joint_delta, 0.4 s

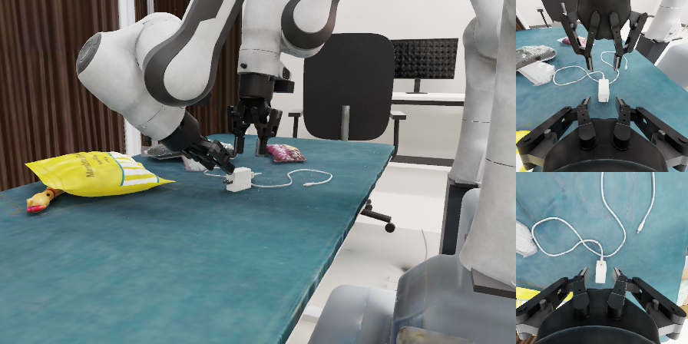R joints 13 17 15 -133 7 155 82, 481 24 86, 4 17 -99, -96 28 0, 50. L joints -4 33 6 -114 -53 110 103, 513 111 62, -27 -72 -64, -94 34 1, 50. Camera 124 833 244, 37 -90 -23, -92 -39 0

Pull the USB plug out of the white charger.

R553538451529414474604499 L488512482484478534509501
